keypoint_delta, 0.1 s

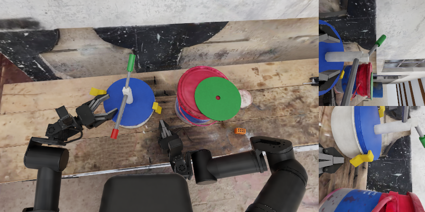R 57 820 205, -30 24 92, 95 0 31, 0. L -143 712 255, 84 1 55, 55 1 -84, 58. Camera 865, 5 94 33, 100 -5 0

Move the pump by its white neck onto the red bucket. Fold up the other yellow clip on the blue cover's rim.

R498506499503502501503502500 L507501503502496493499496501
